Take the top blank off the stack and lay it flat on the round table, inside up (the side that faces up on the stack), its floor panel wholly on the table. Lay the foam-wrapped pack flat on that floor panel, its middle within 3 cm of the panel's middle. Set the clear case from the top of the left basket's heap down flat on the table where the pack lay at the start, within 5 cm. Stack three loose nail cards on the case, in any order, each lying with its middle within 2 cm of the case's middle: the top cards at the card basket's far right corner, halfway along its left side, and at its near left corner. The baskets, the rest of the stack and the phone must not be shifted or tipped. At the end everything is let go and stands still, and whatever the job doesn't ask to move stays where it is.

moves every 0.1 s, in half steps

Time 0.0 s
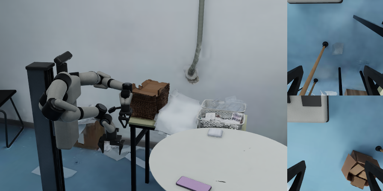C520 R457720626496600503599504489089e400633574 L472718711502600498513502599089e419660779

R496486482 L500480504 B500500498
R496470464 L505456507
R487442429 L510414519e506386515
R484422405 L511382523e501348512
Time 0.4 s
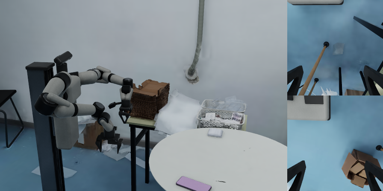C520 R455716621496600505599505490089e394627573 L472711713500600497513503599089e420653780

R479406382e381394529 L513358539503498496500
R476402376e380410539 L511358543501496496500
R483402377496504497500 L516364565501484496500
R488402385495504495500 L523372584501474496500
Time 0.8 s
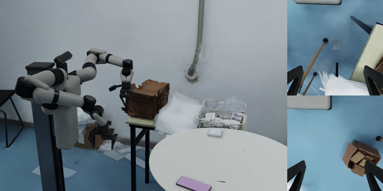C520 R450695597496600504599505490089e371609580 L474681722501600496507504600089e413618778

R483432415 L520388608501462494490
R488452437 L517406621499454494490
R494476472 L520430639499444494487
R501490490 L520448641495438495493
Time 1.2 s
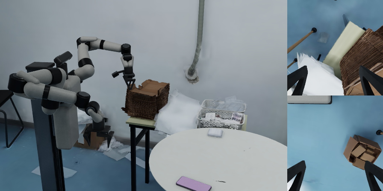C520 R447687587496600503599504488089e363606583 L477665747504600495474506596073e400598770

R501498496 L514472643494436497488
R501498496 L514482643493434495492
R501498496 L515490645493432495488
R501498496 L517494647493432495493
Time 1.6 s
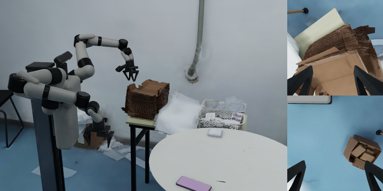C520 R447687587496600503599504488089e363606583 L479663772509599493439511579060e397594767

L514500639494436497489
L511502632494440499493
L507502600496454501493
L503504572498468500500
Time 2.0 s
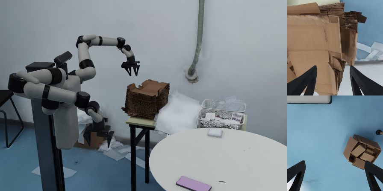C520 R447687586496600503599504488089e363606583 L482661798515599493413516546047e401597768

L502508528498486500500
L500506512498494502500
hold
L502502504
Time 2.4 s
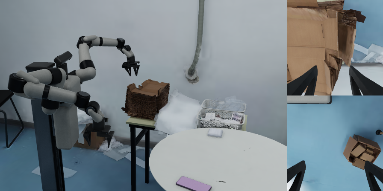C520 R447687586496600503599504488089e363606583 L481663801514599493411516542046e402598769

hold
hold
hold
hold
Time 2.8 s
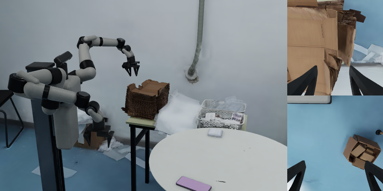C520 R447687586496600503599504488089e363606583 L481663801514599493411516542046e402598769

hold
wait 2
L500516498500498500500
L497530494500496500500
L496562486500494500500
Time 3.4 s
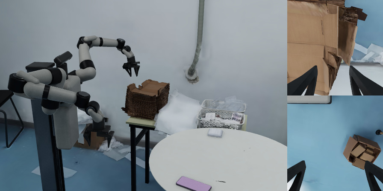C520 R447687586496600503599504488089e363606583 L482664803515599494409516539046e402598769

L493586477500496502500
L499582476
L503570479498500500500
L503560479
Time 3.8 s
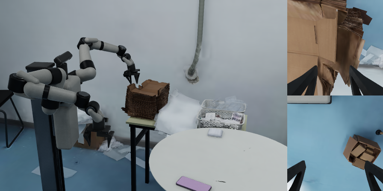C520 R447687586496600503599504488089e363606583 L482679801515599496408516535046e403600770

L502552482
L502530484498504500460
L498516484498504500460
L498510484498504500468
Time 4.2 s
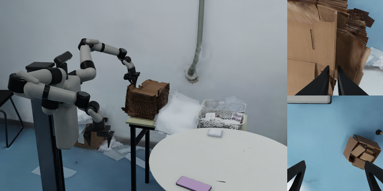C520 R447687586496600503599504488089e363606583 L483683801515599495408516535006e404602771

L498508484498504500489
L498508484
L498508484
L497506490
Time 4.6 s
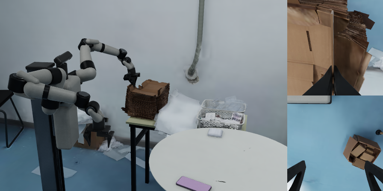C520 R447687586496600503599504488089e363606583 L482684799515599494408516536001e404602771

L499504494
L499502496
hold
hold
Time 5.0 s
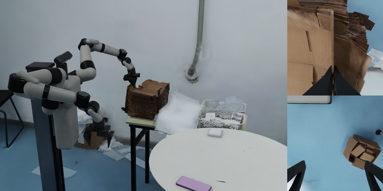C520 R447687586496600503599504488089e363606583 L482684799515599494408516537001e403601771

hold
L498480500497500490499
L498460500493500481499
L495418505487500463499
L495384509481500450499
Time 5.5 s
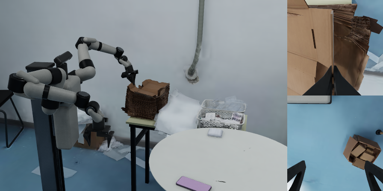C520 R447687586496600503599504488089e363606583 L482678797527595487412530536001e400599769

L488358520480496440499
L486342532481494434499
L481348527482496438499
L482358520482498442499
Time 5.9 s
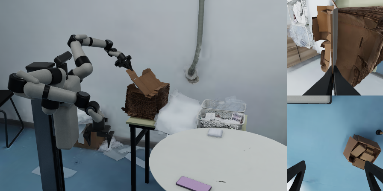C520 R447687586496600503599504488089e363606583 L479649797567568470436573526001e387594765

L491394491484504458499
L498424466490512469499
L512458420496522482499
L519486381497532494499
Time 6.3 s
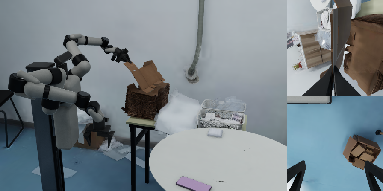C520 R448687586496600503599504489089e363606583 L478636787574553459453585525001e381594764

L527500360498538500499
L528496368502536498499
L527500364502538498499
L527502364502538500499
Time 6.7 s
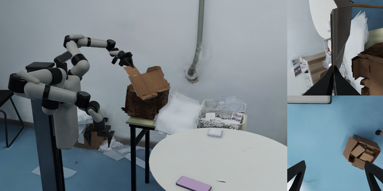C520 R448687586496600503599504489089e363606583 L483637763563552442461585534001e381595765

L526500372502536500499
L524502382500532500499
L519500411500524500499
L514502436500516500499
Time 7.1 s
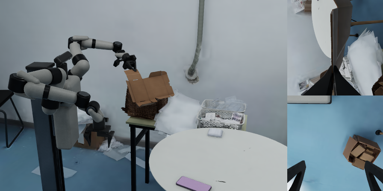C520 R448687586496600503599504489089e363606583 L487637738548553430470585544001e386598769

L509502473500506500499
L503500490
hold
hold
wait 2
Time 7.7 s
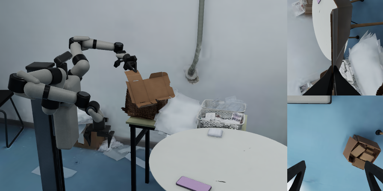C520 R448687586496600503599504489089e363606583 L488637736547552429471585544001e388598770

hold
hold
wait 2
B505502497
B509504494
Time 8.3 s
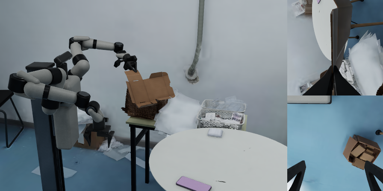C520 R448687586496600503599504488089e363606583 L488637736546553429471585544001e388598770

B514505492
B517507491
B518507490
B518508490
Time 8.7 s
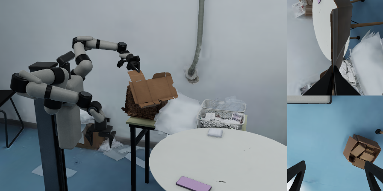C520 R450687586497600503599504487089e366606584 L494637734545553428472585545001e394598770

B518508490
B518508491
B518508491
B518507491
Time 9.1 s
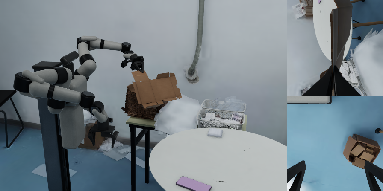C520 R453687586497600503599504484089e368606586 L500637733544553427473585545001e401598771

B517507491
B517507490
B517507490
B518508490
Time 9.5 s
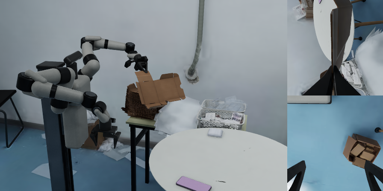C520 R456687585497600503598504482089e371606587 L505637732542553426474585546001e407598772

B518508491
B518508491
B518508491
B518508491
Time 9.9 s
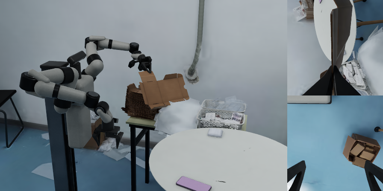C520 R459687585497600503598504480089e374606589 L511637730540553425475585546001e414598772

B518507491
B518507490
B517507490
B517508490
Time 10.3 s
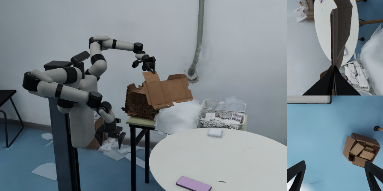C520 R461687584497600503598504478089e377606590 L517637728539553424476585547001e421598773

B517508491
B518508491
B518508491
B518508491
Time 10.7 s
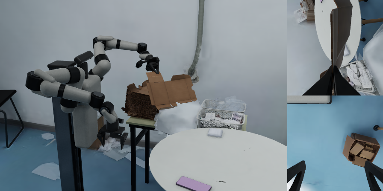C520 R464687584497600504597504476089e380606591 L523637727537553424477585547001e427598773

B518508490
B518507490
B518507490
B517507491
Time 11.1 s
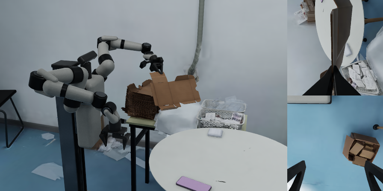C520 R467687583497600504597504474089e383606592 L529637725536553423478585548001e434598773

B517508491
B517508491
B518508491
B518508490
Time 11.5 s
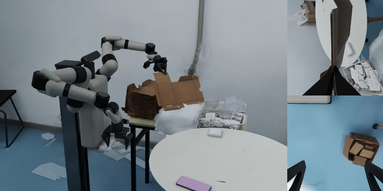C520 R470687583497600504596504472089e386606593 L534637723534553422479585548001e441598773

B518507490
B518507490
B518507491
B517508491
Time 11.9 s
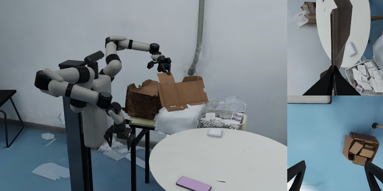C520 R473687582497600504595504470089e389606594 L540637721533553421480585549001e448598773

B517508491
B517508491
B517508490
B518508490
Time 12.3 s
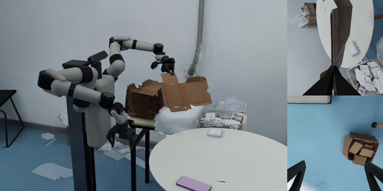C520 R476687581497600504595504469089e392606595 L546637719531553421481585549001e454598773

B518508490
B518508491
B518507491
B517507491
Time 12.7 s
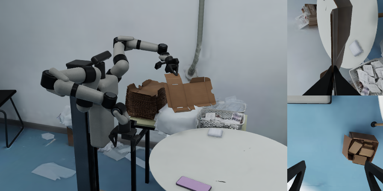C520 R478687580497600504594504467089e395606596 L551637717529553420482585549001e461598772

B517507490
B517508490
B518508490
B518508490
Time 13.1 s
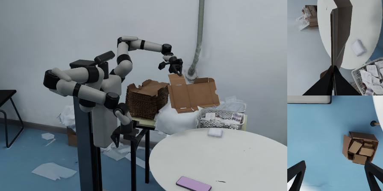C520 R481687579497600504594504465089e398606597 L556637714528553420483585550001e467598772

B518508491
B518508491
B517508491
B517507491
